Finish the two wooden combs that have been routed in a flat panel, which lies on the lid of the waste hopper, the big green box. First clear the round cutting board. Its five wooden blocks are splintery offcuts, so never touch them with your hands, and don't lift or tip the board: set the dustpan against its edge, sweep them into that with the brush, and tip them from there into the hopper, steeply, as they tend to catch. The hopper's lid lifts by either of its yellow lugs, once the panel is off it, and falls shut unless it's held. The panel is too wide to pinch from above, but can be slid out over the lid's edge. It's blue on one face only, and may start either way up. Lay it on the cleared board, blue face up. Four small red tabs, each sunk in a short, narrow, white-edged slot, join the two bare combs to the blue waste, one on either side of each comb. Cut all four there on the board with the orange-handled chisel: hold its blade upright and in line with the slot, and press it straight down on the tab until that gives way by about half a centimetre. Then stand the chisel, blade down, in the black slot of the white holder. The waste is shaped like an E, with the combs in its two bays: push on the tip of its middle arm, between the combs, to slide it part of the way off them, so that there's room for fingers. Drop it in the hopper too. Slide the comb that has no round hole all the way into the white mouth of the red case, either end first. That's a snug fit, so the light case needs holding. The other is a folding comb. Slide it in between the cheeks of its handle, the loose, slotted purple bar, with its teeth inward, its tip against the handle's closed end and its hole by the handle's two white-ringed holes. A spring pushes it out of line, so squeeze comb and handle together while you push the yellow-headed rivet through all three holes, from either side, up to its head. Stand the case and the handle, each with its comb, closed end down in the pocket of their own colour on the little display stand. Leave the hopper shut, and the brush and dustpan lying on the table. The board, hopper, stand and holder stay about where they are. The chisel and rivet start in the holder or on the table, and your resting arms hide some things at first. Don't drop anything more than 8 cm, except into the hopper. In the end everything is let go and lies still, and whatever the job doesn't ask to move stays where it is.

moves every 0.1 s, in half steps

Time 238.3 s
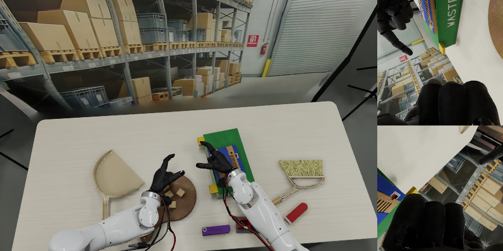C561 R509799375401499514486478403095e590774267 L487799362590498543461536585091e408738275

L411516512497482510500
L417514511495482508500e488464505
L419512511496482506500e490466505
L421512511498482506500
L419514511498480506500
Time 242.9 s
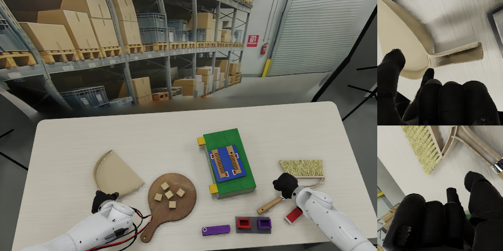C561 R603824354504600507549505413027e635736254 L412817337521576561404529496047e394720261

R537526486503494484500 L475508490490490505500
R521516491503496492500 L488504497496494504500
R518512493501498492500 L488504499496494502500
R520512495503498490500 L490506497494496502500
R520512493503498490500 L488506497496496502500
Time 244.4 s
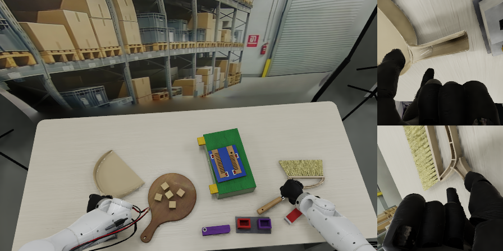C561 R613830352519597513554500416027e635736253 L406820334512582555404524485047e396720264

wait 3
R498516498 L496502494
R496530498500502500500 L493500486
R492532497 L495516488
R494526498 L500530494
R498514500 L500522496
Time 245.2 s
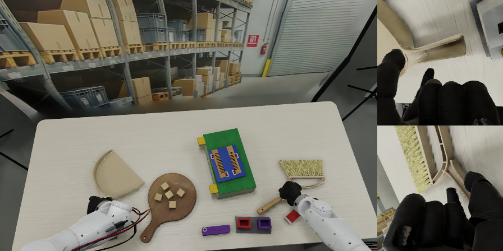C561 R613836351520597512553500415027e634739254 L405823333512582555404524485047e396721265

R498512500 L498520498
R498512502 L498522500
R496514500 L498524498
R496508500 L498514498
R496506502 L500512500
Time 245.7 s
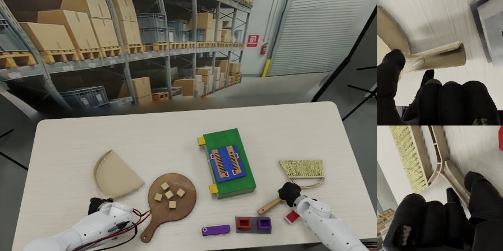C561 R613838351520597512553500415027e633741254 L405827333512582555404524485047e397723266

R496506502 L500514500
R496508502 L500516498
R498508502 L498516498
R498508502 L498516500e507498513
R496504502 L498510500e505496512
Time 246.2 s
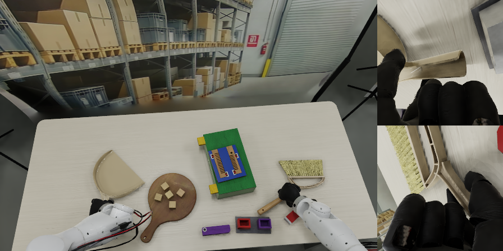C561 R613840351520597512554500416027e632742255 L405831333512582555404524485047e399724268

R496502502
R496502500
R496502500
R496502500
R496502500
R496502500
R496502500
R496502500
R496502500500500502474 L500500500500500500460
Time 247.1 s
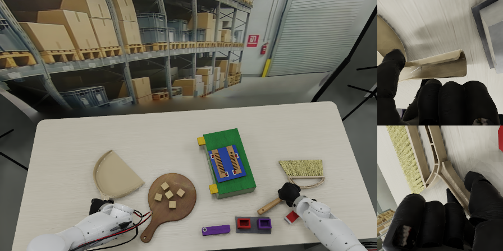C561 R613840351519597512553500415020e632742255 L405831333512582555404524485034e399724269

R496502500500500502474 L500500500500500500460
R498500500500500500491 L500500500500500500482
R498500500500500500491 L500498500500500500484
R498500500500500500491 L500498500500500500484
L500500500500500500484
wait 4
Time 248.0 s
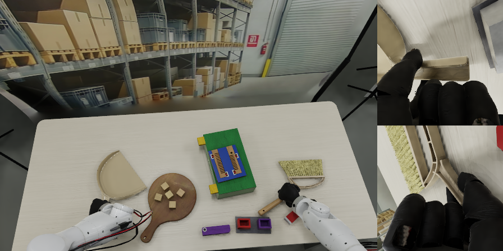C561 R613840351519597512554500416014e632742255 L405831333512582555404524485020e399724269

R500474500 L495498510500502500490
R500450500 L491494519498506502490
R494432500502498498491 L486492525498506502490
R486428497502496494491 L488492525500504502490
R482440497502496494491 L489492521502504502490
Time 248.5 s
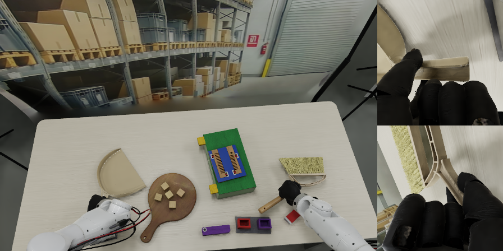C561 R610828350521597513554500416014e636734253 L403830337513583554403523488019e399723270

R470448494505494492491 L489492521500508502490
R459452489505492490491 L486494523500510502490
R449452487505492490491 L484492527500510502490
R451452489505492490491 L486492525500512502490
R449452489505490490491 L486490525500514504490
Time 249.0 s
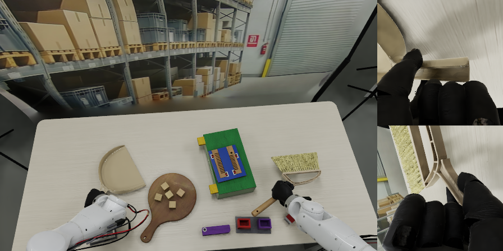C561 R599817347528594517559497419014e638728252 L400829342518584551403522498019e399721271

R449452489505490488491 L484492523500512504490
R447452488505490490491 L487494521500514502490
R445454486503490492491 L489494517500516502490
R447458486501490490491 L487494515500516502490
R445460484501490492491 L487494515500514502490
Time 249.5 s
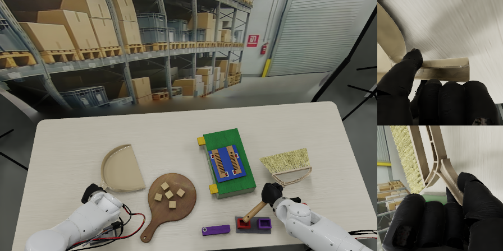C561 R586807342535591520565492424014e638728252 L398828347524585547403521512019e399719271

R439464482498488494491 L487494517502514502490
R437468482496486496491 L487494517502516502490
R437470480492488497491 L485494515500516502490
R439472478492488497491 L485494515500514502490
R435474480492486497491 L487494515500514502490
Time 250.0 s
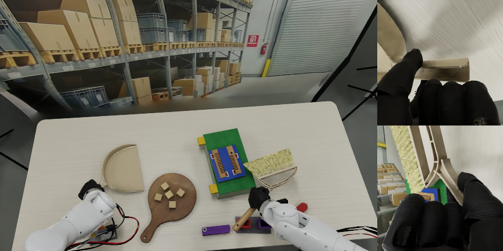C561 R571801336537591518572483433014e636732255 L396827350530585543405520526019e399717271

R437480478488486497491 L489494513500516502490
R435482476488486499491 L491494513502516502490
R435482476488486499491 L489494513502516502490
R436484474486486499491 L489496511500516502490
R437484476486486499491 L489494511500514502490
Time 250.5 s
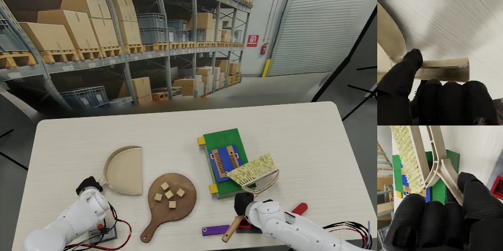C561 R556798328538592509579473445014e630742262 L395827353535585538410519540019e399716271

R437484476486486499491 L491494509500514502490
R435484476486486501491 L493494510500516502490
R435484476488486501491 L493496510500516502490
R437486476488486499491 L493494510502516502490
R438486474486486499491 L493494508502516502490
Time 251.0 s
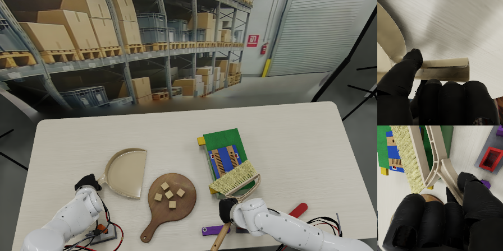C561 R540795320538593500584465459014e621749272 L394826355539586533417518553019e399714271

R437486476486486499491e458502559 L494496504500516502490
R437486478486486497491e458492563 L492496501500516502490
R441486478488486497491 L494496504502516502490
R439484478488486499491 L494496504502514502490
R439488476486486499491 L496496502500514502490
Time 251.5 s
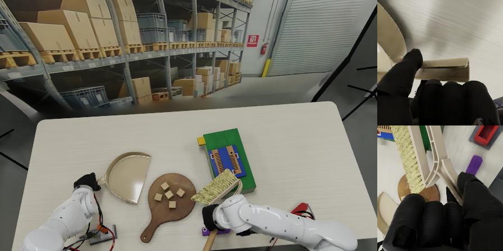C561 R525792312540591491588459475013e609750285 L394826355543586527425517564019e399714271

R437488476486486499491e450474561 L496494502500516502490
R438488474486488499491e452462563 L496494502500516502490
R441488480488488495491 L496496500502516502490
R439490480486486495491 L498496498502516502490
R463496490492492497491 L496498498500508502490
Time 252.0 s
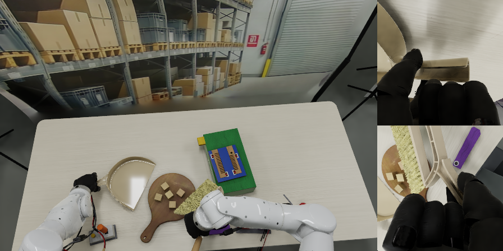C561 R510790304543589483589455491013e595746297 L394825354545587521435516574019e398713270

R470510496496494494491e466470532 L498498498500506502490
R470522494493494487491e455464537 L502498496500510502490
R468522496493494487491 L504498496500510500490
R482512501498498494491
R490512501498498494491 L498498500502504500490
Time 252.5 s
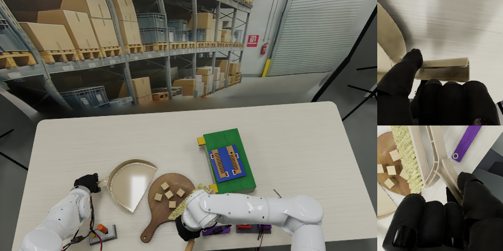C561 R504794303550585481586449496013e587742302 L395825353546587518440516578019e398713270

R490516503499498492491e477476517 L498496500502506502490
R488518501499498492491e477470519 L498498500
R494514506500500494491 L500498500500504500490
R494512504500500494491
R492512503498500494491 L498498500500504500490
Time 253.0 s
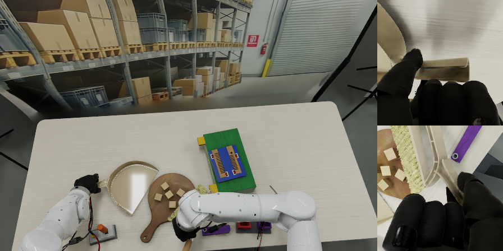C561 R502798303555581480582443498013e581738305 L395825353546587516443516581019e398712270

R492512501 L500496500
R494512504498498496491e483482511 L500498500502504502490
R496508502e489480509
R500500506
hold
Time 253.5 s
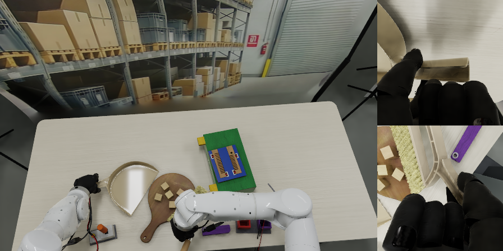C561 R501800303558579479581441499013e578737306 L395825353546587516444515582019e398712270

hold
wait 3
R500516500 L506502500500494498490
R500528500500498498491 L510504501500490498490
R502532498 L512504501500490498490
R500520498 L508502501500494498490
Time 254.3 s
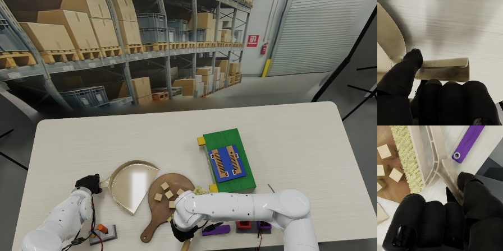C561 R501804303558579480580440500013e577738306 L397825353546587518440515579019e398712270

R500516498500498498491 L510502501502492498490
R498516500 L512502501502488500490
R500518498 L514504499500488498490
R500516500498500498491 L512504501
R500516498e494498502 L508502501
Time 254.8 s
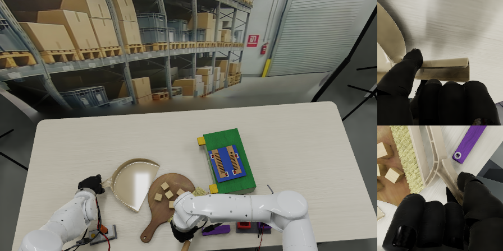C561 R501808303559578481580439500013e576740305 L399826352545586522435515574019e398713270

R500516498 L508502499
R502512502 L506502498
R500506502
hold
hold
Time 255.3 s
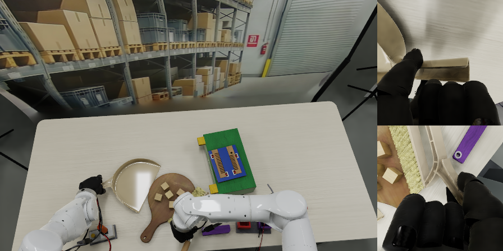C561 R500810303560578480579439501013e575740306 L400826352545586522435515574019e398713270

hold
R483508511504498504491
R466514524509498509491
R466516530509494513491
R472514532507488513491
R476514534509486513491
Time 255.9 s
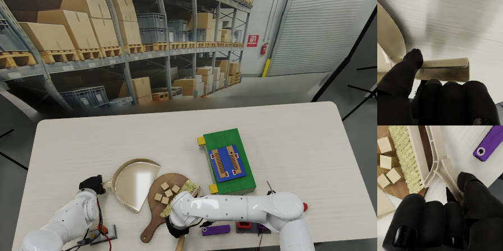C561 R493813311553584491584447502013e573742305 L400826352545586522435515574019e398713270

R474516534509484513491
R472516532507484513491e492488505
R472516534507486513491e489480509
R471512540507486511491
R469512540505486508491
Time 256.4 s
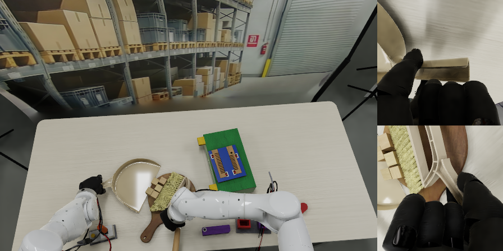C561 R486818319544590504589456512013e571740305 L400826352545586522435515574019e398713270

R463512538505486508492e471474510
R462510536505486510492e467466514
R461508540507486509492
R462510536505490508492
R473506518502496504492
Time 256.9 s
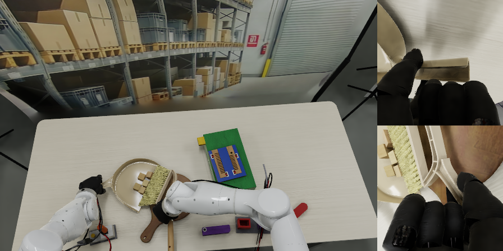C561 R476821327535593512590463521013e563737307 L400826352545586522434515574019e398713270

R475504514502500502492e468472506
R471504512e462468505
R477502519
R479500515504500502492
R481500511
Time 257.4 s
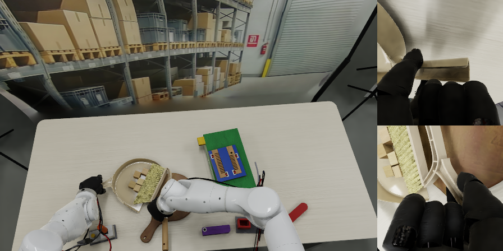C561 R470822329534593513591464521013e556733307 L400826352545586522435515574019e398713270

R486502507e480484501
R488502505e478480501
R487498511
R485496511
R486496507
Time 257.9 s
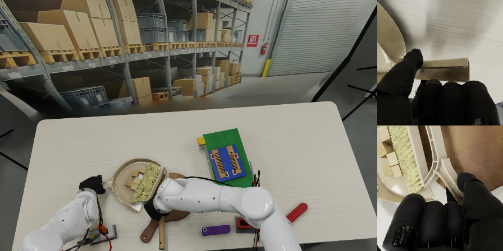C561 R467822331534593513591464521013e551731307 L400826352545586522435515574019e398713270

R494498506
R498498504
hold
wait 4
R512480495
R527460490
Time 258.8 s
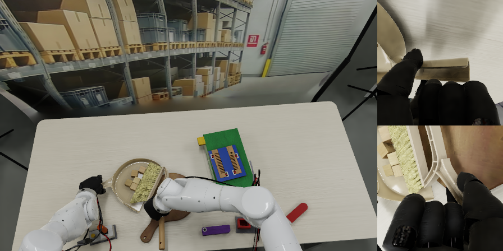C561 R468820330534593513591464521013e553730307 L400826352545586522435515574019e398713270

R543450493502502502492
R550452495502504504492
R558468504506510506492e573464515
R565480512507516509492e578470509
R575490517510516507492
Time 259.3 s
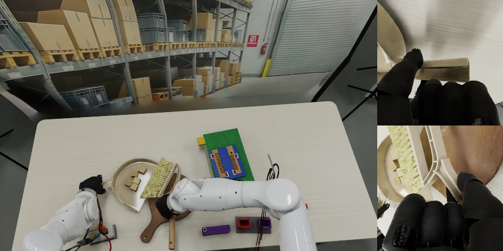C561 R481811330530594515594468511013e571723311 L400826352545586522435515574019e398713270

R573494517509516509492
R571496515509516511492 L496498504
R573496515509518509492 L493498508500498498490
R573496513507518509492 L489496511
R571496513507518511492 L487494515500496498490
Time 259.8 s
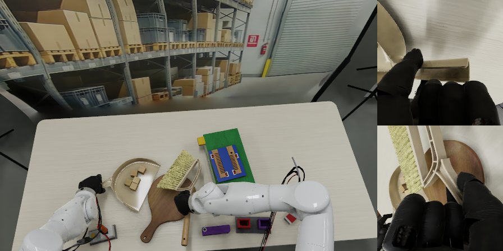C561 R497810334525595518597476497013e589722308 L399826353546586522435516574019e398713270

R571498515509518509492 L487494515500494496490
R573500513509518509492 L489494515500494496490
R571498511507518509492 L489496517500492498490
R573498511507518509492 L491494521500492498490
R571498513507518511492e567508456 L491494521500492498490
